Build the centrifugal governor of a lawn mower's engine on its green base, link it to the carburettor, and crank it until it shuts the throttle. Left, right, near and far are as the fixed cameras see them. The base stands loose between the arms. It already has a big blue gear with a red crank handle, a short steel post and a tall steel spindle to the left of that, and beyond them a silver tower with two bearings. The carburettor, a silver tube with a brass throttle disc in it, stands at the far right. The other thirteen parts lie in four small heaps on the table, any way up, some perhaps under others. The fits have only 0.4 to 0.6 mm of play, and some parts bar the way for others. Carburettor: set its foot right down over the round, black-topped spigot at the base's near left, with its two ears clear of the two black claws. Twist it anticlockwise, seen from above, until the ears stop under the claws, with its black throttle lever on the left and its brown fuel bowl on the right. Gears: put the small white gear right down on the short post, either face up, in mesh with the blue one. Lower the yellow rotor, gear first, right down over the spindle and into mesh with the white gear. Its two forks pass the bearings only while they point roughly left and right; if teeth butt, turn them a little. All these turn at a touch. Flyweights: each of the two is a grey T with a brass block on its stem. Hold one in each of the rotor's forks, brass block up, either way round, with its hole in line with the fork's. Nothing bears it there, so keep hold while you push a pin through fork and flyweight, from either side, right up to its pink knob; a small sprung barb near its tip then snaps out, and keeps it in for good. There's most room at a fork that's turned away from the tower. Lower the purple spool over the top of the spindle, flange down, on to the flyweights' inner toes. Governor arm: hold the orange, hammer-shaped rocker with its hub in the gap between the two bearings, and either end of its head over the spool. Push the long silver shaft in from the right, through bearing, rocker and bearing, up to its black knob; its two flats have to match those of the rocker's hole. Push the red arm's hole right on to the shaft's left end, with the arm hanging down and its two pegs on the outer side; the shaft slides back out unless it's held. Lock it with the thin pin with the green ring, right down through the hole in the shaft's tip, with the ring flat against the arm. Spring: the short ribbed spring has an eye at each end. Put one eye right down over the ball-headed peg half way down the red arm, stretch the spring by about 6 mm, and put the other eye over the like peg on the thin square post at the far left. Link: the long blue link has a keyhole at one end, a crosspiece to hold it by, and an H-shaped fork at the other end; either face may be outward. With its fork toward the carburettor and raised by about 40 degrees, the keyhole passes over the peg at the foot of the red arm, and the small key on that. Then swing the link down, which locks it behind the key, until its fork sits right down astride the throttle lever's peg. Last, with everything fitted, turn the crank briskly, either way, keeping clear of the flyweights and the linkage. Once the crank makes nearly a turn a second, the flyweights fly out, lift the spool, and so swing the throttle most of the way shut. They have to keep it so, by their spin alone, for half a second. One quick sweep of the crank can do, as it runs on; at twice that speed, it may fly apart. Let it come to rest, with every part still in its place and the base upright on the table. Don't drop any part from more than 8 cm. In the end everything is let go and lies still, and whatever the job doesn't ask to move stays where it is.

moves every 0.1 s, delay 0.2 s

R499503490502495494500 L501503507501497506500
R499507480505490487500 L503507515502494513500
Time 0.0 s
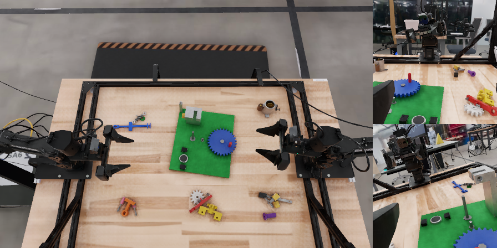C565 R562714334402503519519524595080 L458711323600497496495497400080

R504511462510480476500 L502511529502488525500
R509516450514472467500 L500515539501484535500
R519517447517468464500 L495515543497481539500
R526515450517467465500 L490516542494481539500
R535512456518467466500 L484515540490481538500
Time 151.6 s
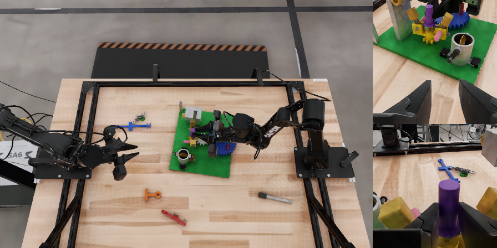C565 R509740353404520518518499598015 L460725331583547529533500406020

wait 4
R500500500500500500514 L502500495505504505525
R500500500500500500509 L504501490510508511525
R500499500500500500507 L508502480519516522516
L511504472525522530500
L512507468527526533500
L510511468527527533500
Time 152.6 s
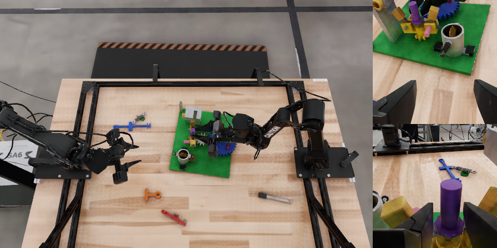C565 R509741353404520517517500598024 L462725325577558526516522404044

R505498499 L509514467526528533500
R510496499 L507516466525529533500
R521492497 L504519466523530533500
R529488496 L502521467522530534500
R518495483495496492521 L499524467521530535500
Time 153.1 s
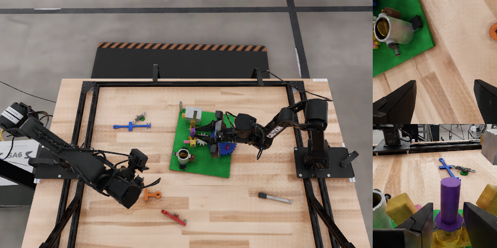C565 R512739352404521517518500598024 L467732309547584528449552431044

R504502473491493484521 L497526468520530535500
R502507465489491478513 L494527471518528534500
R507506465489492478500 L492527473516526533500
R514505464489493477500 L493520481511518524500
R520506463489493475500 L494514489507512516500
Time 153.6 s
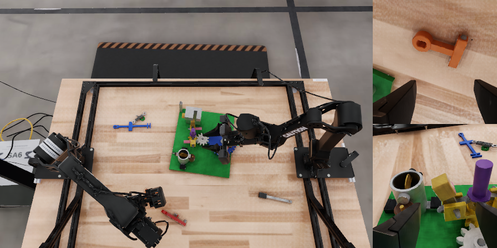C565 R519739341410543505510508599044 L466744293512589543403520485044

R528506463490493473500 L497506496503505507500
R533507463490494471500 L499502499
R539507464491495468500
R543508464492495465500
R548509466494495461500
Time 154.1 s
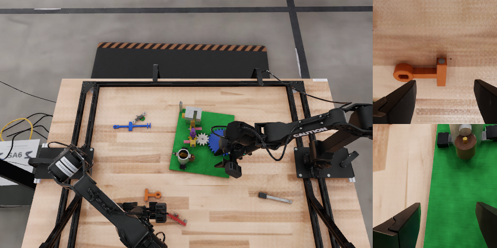C565 R531742322439578485507524597044 L464749289502587549400502501044

R550510467496496457500
R549510469499497452500
R547510470502498450500
R540509474505498452500
R534508477507499454500
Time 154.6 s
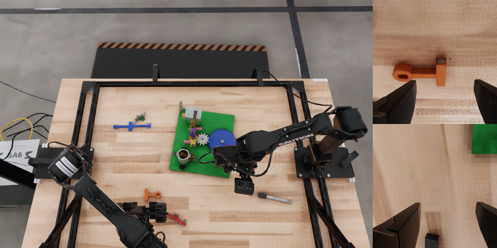C565 R555746305508597476519522596044 L464749289502587550400501501044

R522505485507499467500
R512502491505500480500
R505500496503500492500
R500501498
hold
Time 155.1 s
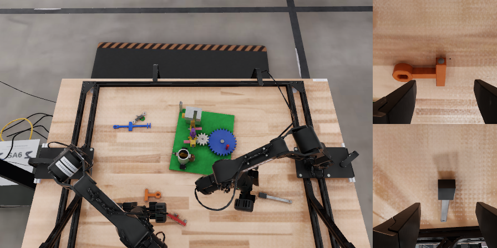C565 R567750297560578485524501597044 L464749289502587550400501501044

hold
hold
R502503500500500500487 L501505502500500501477
R506507499500500500487 L501508503500500501477
R511513499499499500492 L502514506501500502486
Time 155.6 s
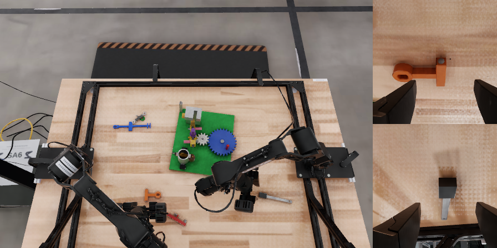C565 R567750296561578485524500597044 L464749289502587549400501501044

R514517498 L502518508
R513516498 L501516508
R510512498 L500513507501499501500
R507509498 L501510504
R506508498 L500509506
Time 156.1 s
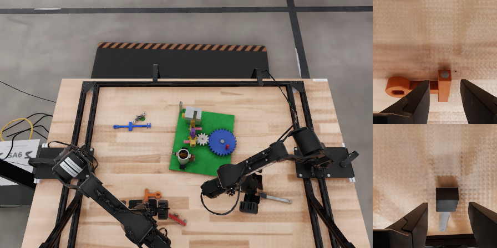C565 R573756296561578485523501597032 L465756292500587550400500500023

R504506499 L500506504
R503504499 L499504503
R502502500 L500502501
R501500500
R501500500500500499474 L500501500500500500478
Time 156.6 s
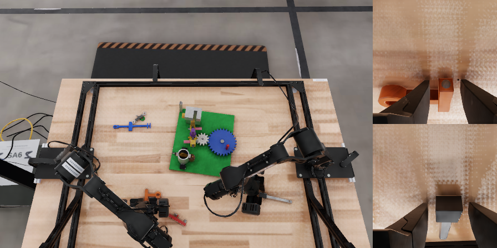C565 R575759295561578485523501597032 L465759294499586550400499499023

R500500500500500500474 L500501500500500500478
R500500500501500500486 L500501500500500500489
R500500500500500500489 L500500501500500500490
R500500500500500500489 L500500501500500500490
R499500500500500500489 L500501500500500500490
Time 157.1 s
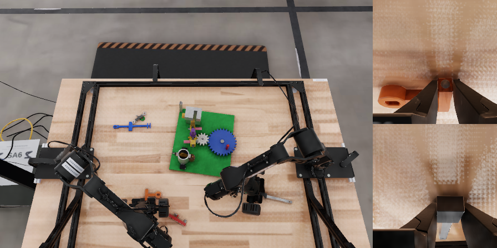C565 R575759295561578485523500597018 L465759294499586550400500499010

hold
hold
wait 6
R500495500 L499495500
R501490499 L499490500
R500481500 L500480500
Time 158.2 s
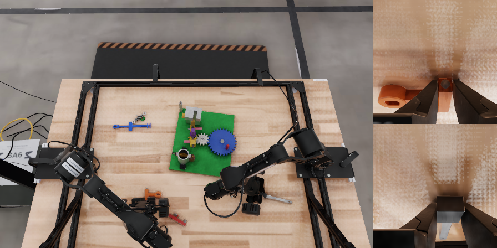C565 R575759295561578485524500597018 L465759294499586550400500499010

R500475500 L501473499
R500479500 L501478499
R500487500 L501486499
R500495500 L501493500
L502496500
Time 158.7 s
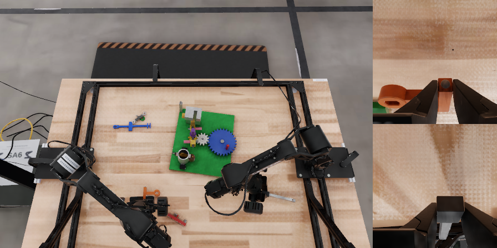C565 R575751295561578485524500597018 L464751294499586550400499499010

L501498500
L501498499
hold
L501498499
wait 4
R495498504503507503490 L504496504495494497490
R489497508507515506490 L508493508489489493490
R480494517512530510490 L518485515479478486490
